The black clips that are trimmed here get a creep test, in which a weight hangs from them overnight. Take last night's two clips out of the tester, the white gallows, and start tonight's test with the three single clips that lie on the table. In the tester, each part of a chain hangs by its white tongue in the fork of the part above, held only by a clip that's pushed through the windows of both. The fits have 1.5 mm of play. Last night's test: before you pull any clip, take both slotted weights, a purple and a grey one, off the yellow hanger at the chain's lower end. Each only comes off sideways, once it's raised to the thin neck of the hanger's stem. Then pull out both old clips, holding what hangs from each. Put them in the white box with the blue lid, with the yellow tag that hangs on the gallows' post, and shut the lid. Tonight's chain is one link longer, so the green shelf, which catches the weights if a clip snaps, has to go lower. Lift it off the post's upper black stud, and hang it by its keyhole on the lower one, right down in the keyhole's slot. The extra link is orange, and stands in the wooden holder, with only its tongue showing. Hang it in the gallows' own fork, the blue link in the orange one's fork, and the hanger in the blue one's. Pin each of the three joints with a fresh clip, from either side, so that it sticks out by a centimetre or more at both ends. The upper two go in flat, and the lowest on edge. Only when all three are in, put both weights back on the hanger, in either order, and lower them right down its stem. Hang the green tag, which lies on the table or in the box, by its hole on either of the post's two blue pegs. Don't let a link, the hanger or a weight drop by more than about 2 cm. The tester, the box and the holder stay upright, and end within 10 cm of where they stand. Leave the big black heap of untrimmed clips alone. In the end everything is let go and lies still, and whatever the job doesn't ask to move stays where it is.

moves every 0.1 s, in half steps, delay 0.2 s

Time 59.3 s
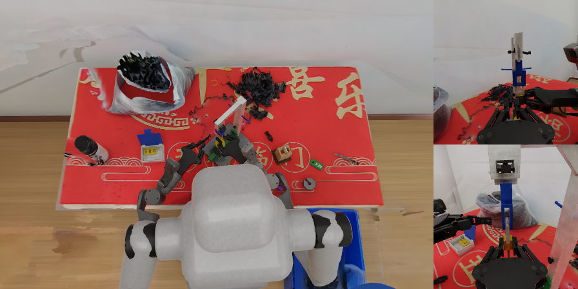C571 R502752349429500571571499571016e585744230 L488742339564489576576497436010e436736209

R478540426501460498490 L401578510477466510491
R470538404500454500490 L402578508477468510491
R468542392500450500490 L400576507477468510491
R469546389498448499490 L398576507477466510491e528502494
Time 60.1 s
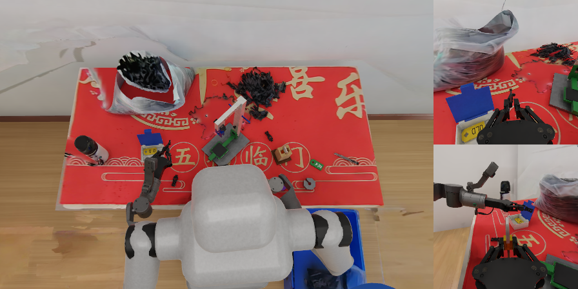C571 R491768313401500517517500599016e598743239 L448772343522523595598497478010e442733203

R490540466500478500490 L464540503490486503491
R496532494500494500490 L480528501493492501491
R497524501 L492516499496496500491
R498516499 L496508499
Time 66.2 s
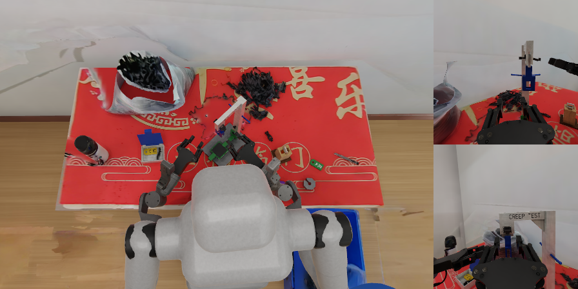C571 R514722337435465567572500570033e589737220 L488736340559477577579495438034e441738208

L541470506510512496500e511524530
L527480507508508497500
L512490507
L505498504
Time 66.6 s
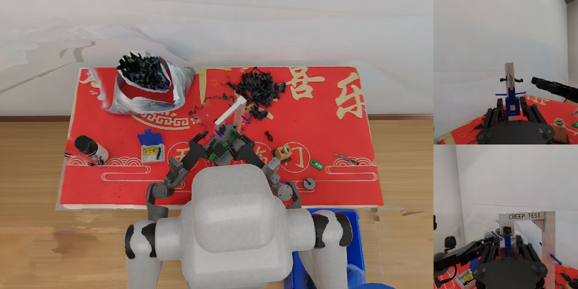C571 R513722337435465567572500570033e589737220 L499727340566466567571499429034e442743215

L500500500
hold
hold
hold
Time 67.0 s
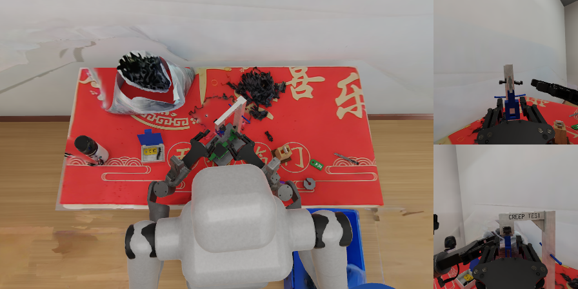C571 R513721337435465567572500570033e589738220 L499727340567465566570499429034e443744217

R489498511 L511498511
R480498522 L520498519
R473496530498500499500 L529496529
R468498532 L533494535500498500500
R475496524 L527494528
R484498517 L519496518
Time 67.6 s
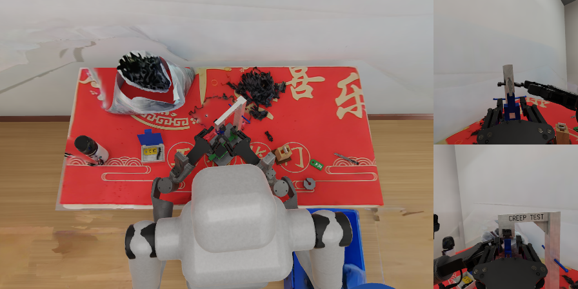C571 R509721342435466567572500570033e586741224 L504726344567466566570500429034e445746220

R493500508 L507500509
R497502503 L503500503e491500505
Le490500503
hold
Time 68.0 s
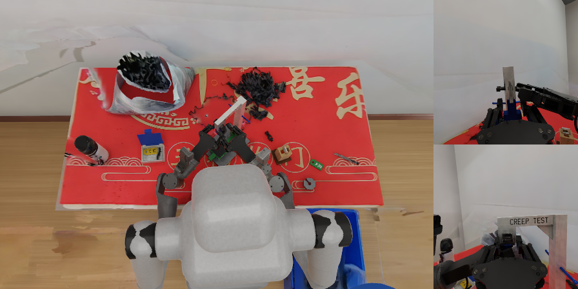C571 R506720345435466567572500570033e583743227 L507726347567465566570500429034e447748224

hold
hold
hold
hold
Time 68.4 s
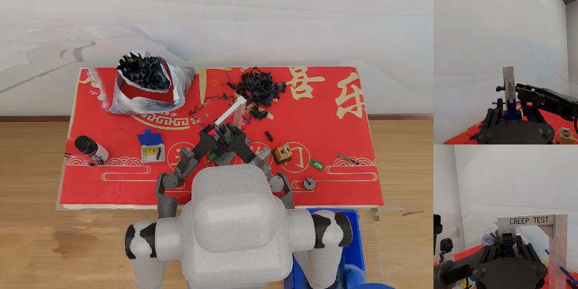C571 R506720345435466567572500570033e583743227 L507726347567465566570500429034e446748224

hold
R500500500500502500468 L500500500500500500466
R500500500500502500468 L500500500500500500466
R501498498500500500481 L500500500500500500478
R503498499500500500484 L500500500500500500486
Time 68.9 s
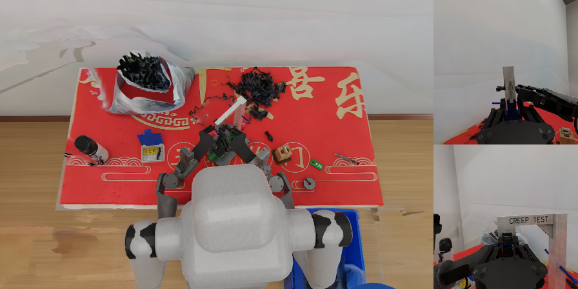C571 R506721345435466568572500569019e583743227 L507726347567465566570500429019e446748224

R502500501500500500484 L500500500500500500486
R500500500500500500484 L500500500500500500486
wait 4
L500498500
hold
R510500491
R518500481
R525500476
R528500473
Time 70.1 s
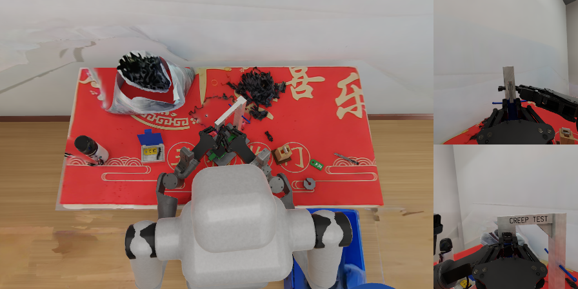C571 R507721344435466568572500569017e584742226 L507726347567465566570500429015e446748224

R525500476 Le486498503
R521500480 Le486498503
R512500487
R504500495
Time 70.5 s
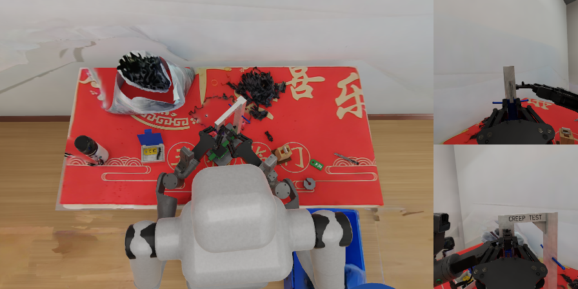C571 R512721339435466568572500569017e587739221 L507726348566466566570499429015e445748224

hold
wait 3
R514500502 L500516500
R529500503 L500534500
R557502503 L502550501499502504490
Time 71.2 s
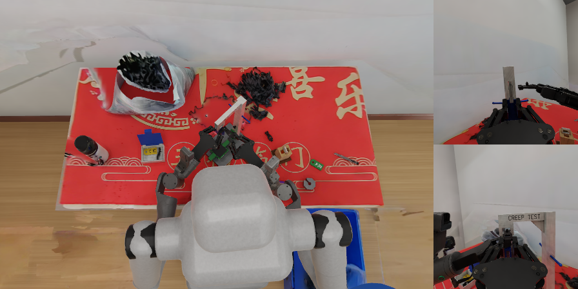C571 R514721338435466568572500569017e589737220 L507726347566465566570500429015e444748224

R578502505 L503552499497504507490
R590504506 L511558489493514523490
R595504506 L517564479492524536490
R578508503 L524564467493532545490
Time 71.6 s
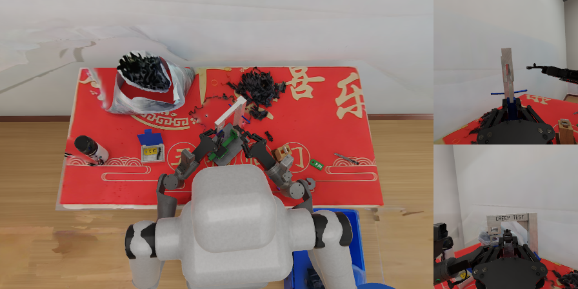C571 R526720339435465568572501569017e596734220 L508735347570469565568502427015e442748226

R561508503 L532568457493536551490
R540506503 L537568446492538553490
R525504502 L538566442493538551490
R511504500 L536566441493538551490
